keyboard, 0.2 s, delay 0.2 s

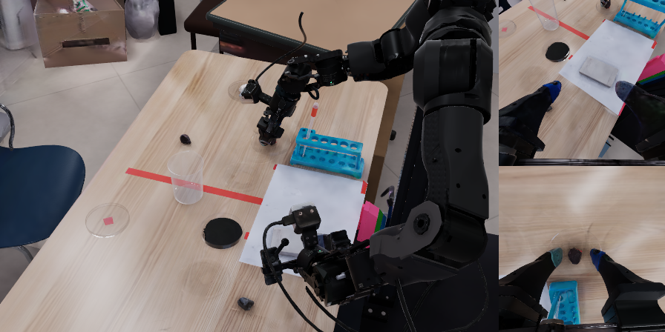R 48 894 1067, -28 95 11, 34 -1 94, 47. L 84 823 667, -26 57 78, 95 1 31, 91. Camera 912, 0 68 73, 100 -1 0

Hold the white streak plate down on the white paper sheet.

R> d2 r27 s2
